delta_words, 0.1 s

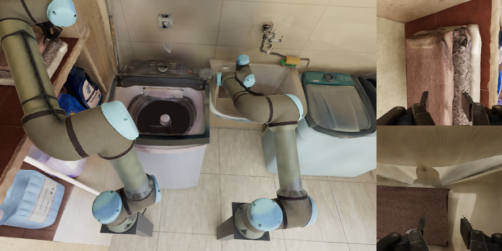R 392 1126 965, 16 99 -1, -99 16 3, 50. L -571 505 706, -60 80 4, 79 60 -6, 50. Camera 1059, 2 85 52, 100 -2 0

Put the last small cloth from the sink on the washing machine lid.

R right 1 down 5 away 3 tipaway 0 close 1 L down 1 away 1 tipaway 0
